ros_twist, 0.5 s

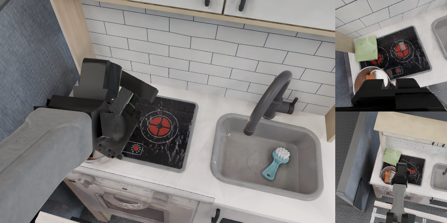R 303 41 117, 46 0 -89, -26 -96 -14, 3. Camera 77 -130 648, 54 13 -83, 23 -97 0

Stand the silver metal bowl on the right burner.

twist: {linear: {x: 0.002, y: -0.009, z: 0.016}, angular: {x: 0.00, y: -0.05, z: -0.03}}
gripper: {position: 0.000}
